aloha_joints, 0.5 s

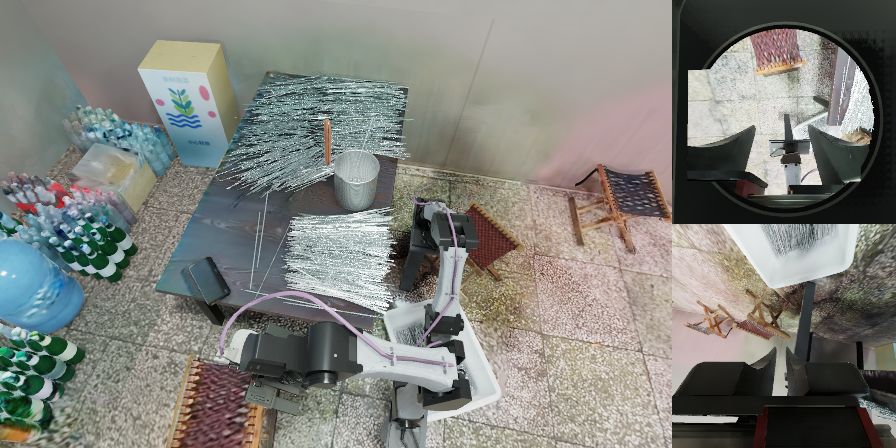R joints 97 137 88 -64 -13 2, -77 -21 444, -18 -40 -90, 98 1 -20, 14. L joints 10 86 111 -87 6 9, 281 348 805, 49 -2 -87, -1 -100 2, 87. Camera 148 500 1594, 12 -56 -82, -98 -21 0
[0.177, 1.500, 1.937, -1.511, 0.105, 0.154, 1.00, 1.693, 2.388, 1.544, -1.118, -0.228, 0.030, 0.17]

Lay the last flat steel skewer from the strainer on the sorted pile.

[0.177, 1.500, 1.937, -1.511, 0.105, 0.154, 1.00, 1.248, 1.826, 1.201, -1.229, -0.208, 0.190, 0.17]
